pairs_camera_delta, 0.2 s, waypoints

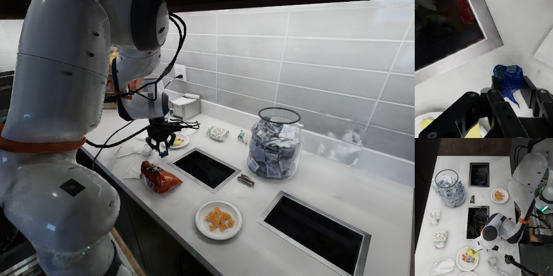R -208 67 961, 2 87 50, -93 20 -30, 31. Camera 574, -1 -87 -50

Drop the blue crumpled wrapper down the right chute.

position x=+0 y=-2 z=-14 rotation rx=+0.1 ry=+0.9 rz=+0.4 grip=-31
